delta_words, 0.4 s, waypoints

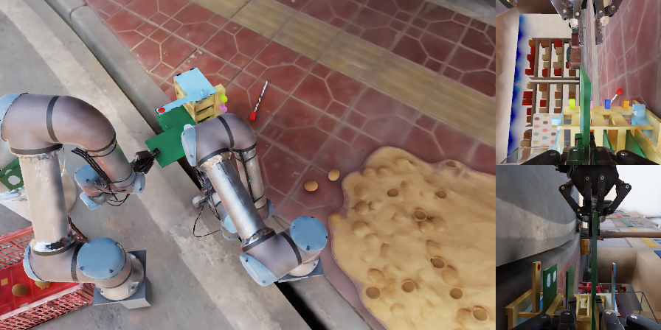R -133 1192 724, -55 8 83, -5 -100 6, 22. L -289 1183 771, 69 -1 72, 0 100 0, 7. Camera 1546, 5 85 52, 100 -6 0

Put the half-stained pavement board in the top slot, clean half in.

R left 6 up 11 near 2 tipaway 3 ccw 1 tipleft 3 close 1 L right 0 tipaway 0 close 7
